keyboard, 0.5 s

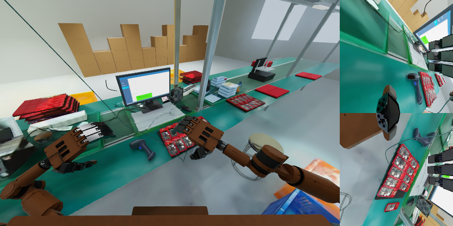R 114 531 372, 4 99 9, -3 10 -99, 114, tips -129 -30 147, -226 -162 111, -203 -195 108, -176 -221 95. L -427 556 355, 1 94 33, -1 -33 94, 121, tips -131 38 143, -217 178 106, -191 208 105, -161 233 94. Base. Camera 672, 0 61 79, 100 0 0

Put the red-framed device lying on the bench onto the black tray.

B 19 -11 2.8
